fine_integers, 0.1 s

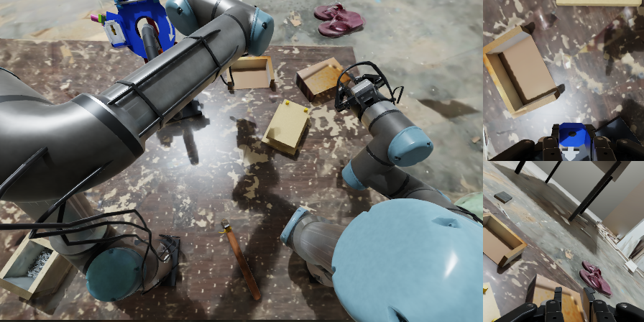R 528 -332 297, 93 4 -38, 28 -74 61, 28. L 682 59 256, 20 5 -98, -91 37 -17, 32. Camera 82 12 780, 36 -3 -93, -1 -100 2
52819,-33248,29729,21647,8793,14852,2782,68169,5934,25634,-16607,24295,-1149,3181

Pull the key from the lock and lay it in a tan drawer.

50785,-40704,29735,21756,7532,14344,2782,74003,-1019,19026,-13989,24091,1145,4
